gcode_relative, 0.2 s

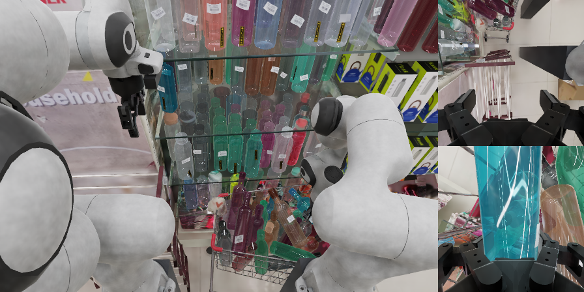R 388 -382 -339, 7 -4 -100, -53 85 -7, 58. L 316 252 280, -7 -1 -100, -100 0 7, 85. Camera -215 48 768, 68 -1 -74, -1 -100 0

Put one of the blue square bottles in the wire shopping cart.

T1 G91 G1 X0.3 Y-0.5 Z-11.4 A0.0 B0.0 C0.0 S17.7
